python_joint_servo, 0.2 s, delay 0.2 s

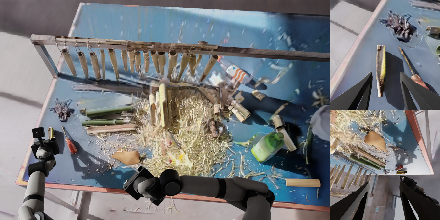R joints -44 24 -65 -133 -90 -54 -70, 325 141 204, 54 39 -75, -73 65 -19, 50. L joints -27 60 -32 -62 71 9 -4, 527 558 66, 77 19 -61, 24 -97 0, 45. Camera 42 20 1220, 49 0 -87, 1 -100 0
right.servo_j([-0.773, 0.423, -1.141, -2.321, -1.564, -0.941, -1.225])
right.gripper.move(0.050)
left.servo_j([-0.468, 1.040, -0.556, -1.081, 1.238, 0.164, -0.073])
left.gripper.move(0.045)

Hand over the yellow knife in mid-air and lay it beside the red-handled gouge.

right.servo_j([-0.807, 0.426, -1.161, -2.310, -1.550, -0.912, -1.221])
left.servo_j([-0.475, 1.159, -0.605, -1.210, 1.337, 0.183, -0.018])
left.gripper.move(0.046)
